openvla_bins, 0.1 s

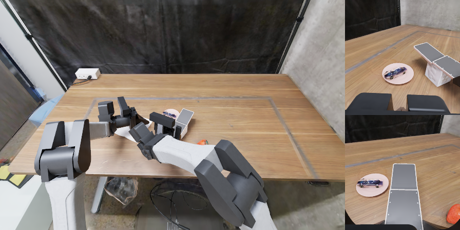R 3 88 712, 47 -38 80, 88 30 -38, 59. L -126 38 789, 89 -18 43, 44 63 -64, 0. Camera 637, -2 -68 -73

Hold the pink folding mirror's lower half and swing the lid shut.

130 126 125 128 119 119 170 128 128 128 128 128 128 0
